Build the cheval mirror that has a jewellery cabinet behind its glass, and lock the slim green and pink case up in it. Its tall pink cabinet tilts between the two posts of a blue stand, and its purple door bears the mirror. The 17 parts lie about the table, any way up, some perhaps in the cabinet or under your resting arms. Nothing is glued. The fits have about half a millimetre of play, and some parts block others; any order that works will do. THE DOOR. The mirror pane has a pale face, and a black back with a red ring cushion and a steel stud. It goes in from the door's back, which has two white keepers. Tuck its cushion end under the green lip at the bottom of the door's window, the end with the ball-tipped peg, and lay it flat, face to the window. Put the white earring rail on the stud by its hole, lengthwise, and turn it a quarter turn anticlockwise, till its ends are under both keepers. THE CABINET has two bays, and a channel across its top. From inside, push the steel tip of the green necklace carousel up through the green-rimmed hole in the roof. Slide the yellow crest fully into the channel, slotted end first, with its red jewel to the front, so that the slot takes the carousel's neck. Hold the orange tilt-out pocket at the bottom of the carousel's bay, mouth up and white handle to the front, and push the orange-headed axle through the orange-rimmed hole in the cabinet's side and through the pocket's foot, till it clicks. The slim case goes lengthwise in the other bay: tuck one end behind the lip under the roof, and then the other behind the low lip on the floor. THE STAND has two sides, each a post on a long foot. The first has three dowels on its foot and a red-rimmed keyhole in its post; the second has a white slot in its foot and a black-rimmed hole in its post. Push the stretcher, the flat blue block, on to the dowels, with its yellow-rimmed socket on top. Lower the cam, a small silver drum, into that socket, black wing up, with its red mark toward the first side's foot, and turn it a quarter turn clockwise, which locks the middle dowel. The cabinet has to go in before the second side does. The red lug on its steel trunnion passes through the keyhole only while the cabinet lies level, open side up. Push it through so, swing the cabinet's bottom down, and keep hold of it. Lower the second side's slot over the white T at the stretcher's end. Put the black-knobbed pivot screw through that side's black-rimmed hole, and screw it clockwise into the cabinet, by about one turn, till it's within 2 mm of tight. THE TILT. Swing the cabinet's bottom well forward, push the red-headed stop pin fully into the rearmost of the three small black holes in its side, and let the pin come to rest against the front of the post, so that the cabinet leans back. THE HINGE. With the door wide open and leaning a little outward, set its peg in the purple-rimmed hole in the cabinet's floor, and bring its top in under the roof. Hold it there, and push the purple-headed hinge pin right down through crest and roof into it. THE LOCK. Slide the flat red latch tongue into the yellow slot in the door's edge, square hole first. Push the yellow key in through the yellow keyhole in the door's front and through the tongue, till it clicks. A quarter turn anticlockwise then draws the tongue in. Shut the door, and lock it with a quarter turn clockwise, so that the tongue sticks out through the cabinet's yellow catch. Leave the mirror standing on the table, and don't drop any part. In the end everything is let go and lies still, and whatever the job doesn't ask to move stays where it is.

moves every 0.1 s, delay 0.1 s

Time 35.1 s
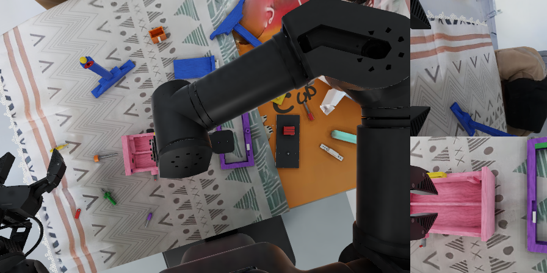C588 R472690242474597496512499401029e548588276 L393677248493559580600501508108e436660128

R499499502
R499499502
hold
hold
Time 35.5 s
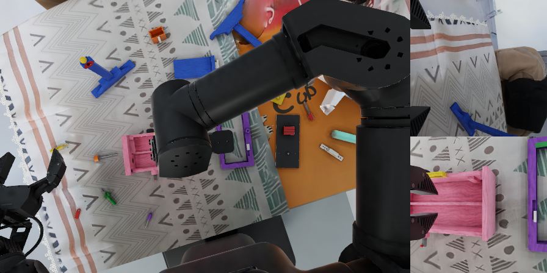C588 R472689242474597497511499401029e547589276 L393677248493559580600501508108e436660128

hold
R497513500501500500490
R494526500501500499490
R495529497500500498488
R496524496499500499493
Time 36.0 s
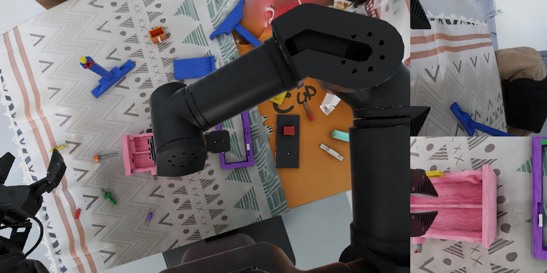C588 R470697243475597498511501401019e545593276 L393677248493559580600501508108e436660128

R496518497499500500495e497521498
R497516497e498520498
R498508497
R499502498
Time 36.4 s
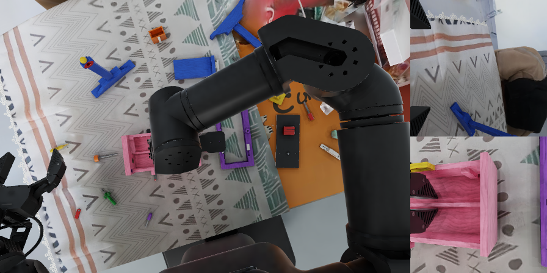C588 R469703242475597497511500401015e544599275 L393677248493559580600501508108e436660128

R499500499500499500485
R499500499500499500485
R499500499500500500491
R499500500500500500495
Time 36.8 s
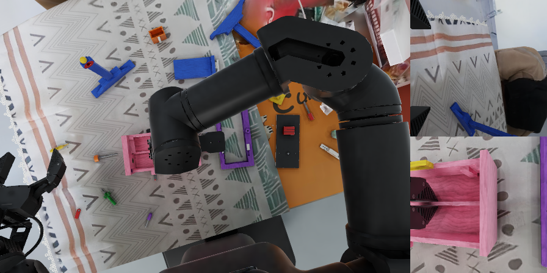C588 R469703242475597497511500401005e543599275 L393677248493559580600501508108e436660128

R499500500500500500495
R499500499500500500495
R500491499
R500482499
R498476501
R497476502
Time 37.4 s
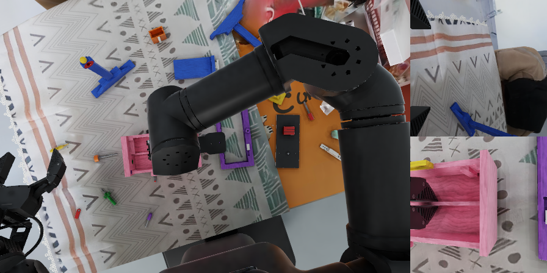C588 R469698242476597497511499401005e544597275 L393677248493559580600501508108e436660128

R498486501e503498501
R498494501e502504500
hold
R498499500
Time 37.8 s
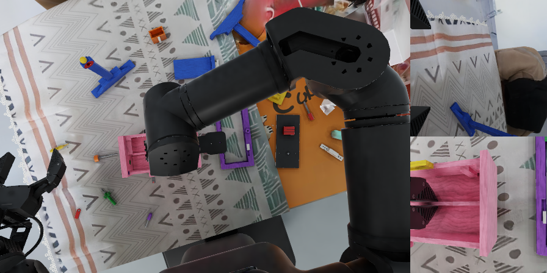C588 R469694242476597497511500401005e545595276 L393677248493559580600501508108e436660128

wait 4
R499478501501508500495
R500457502501516500495
R498452503500518501495
R499458505501518501495
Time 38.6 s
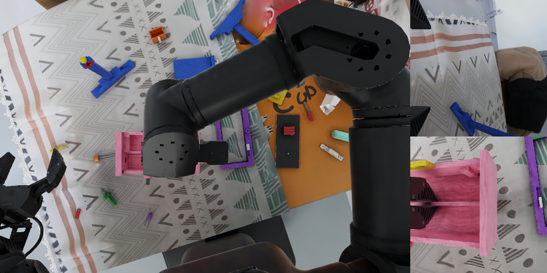C588 R469681242476597502492500400005e547590276 L393677248493559580600501508108e436660128

R500468503501518501495e513488501
R500474503501517501495e513494501
R501480500499518501495
R500482500500518501495
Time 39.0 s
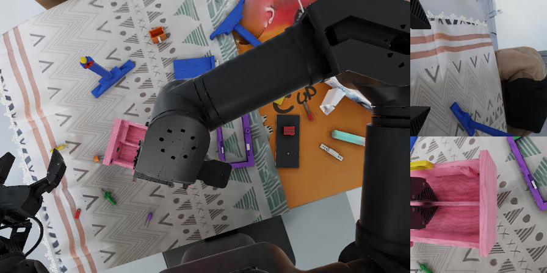C588 R469670243477597509466500406005e552585277 L393677248493559580600501508108e436660128

R501485501500518500495
R501488500500518500495
R501491501500518500495
R501493500500517500495
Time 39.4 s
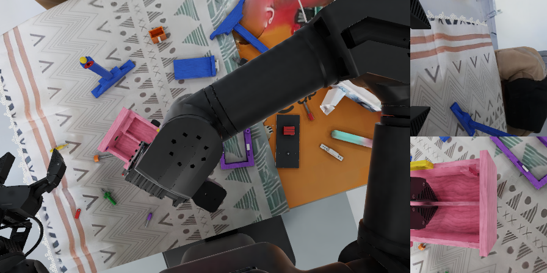C588 R469665244480597515441501419005e554584277 L393677248493559580600501508108e436660128

R501496500500518500495e502510501
R502499499500518501495e500512501
R502503497499518501495
R502504498499518500495
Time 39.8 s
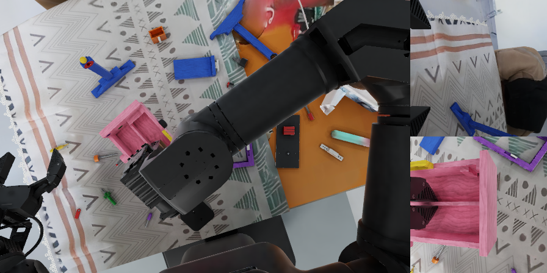C588 R469664245484597521421500438005e553587277 L393677248493559580600501508108e436660128

R501508497499517500495
R501510497500517499495
R502514498500517499495
R501516497500517500495
